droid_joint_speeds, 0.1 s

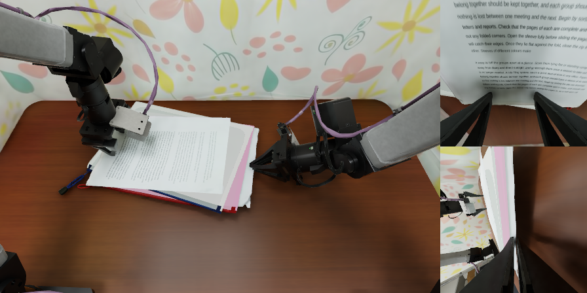R joints 22 111 36 24 -48 49, 285 -64 31, 12 84 -53, -10 -52 -85, 4. L joints -8 114 71 -46 -1 86, 347 267 27, 1 2 -100, -100 6 -1, 63. Camera -13 8 520, 58 2 -81, 3 -100 0

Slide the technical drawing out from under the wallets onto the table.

[-0.15, -0.08, -0.07, -0.16, -0.16, -0.22, 1.00, 0.00, 0.00, 0.00, 0.00, 0.00, 0.00, 0.30]
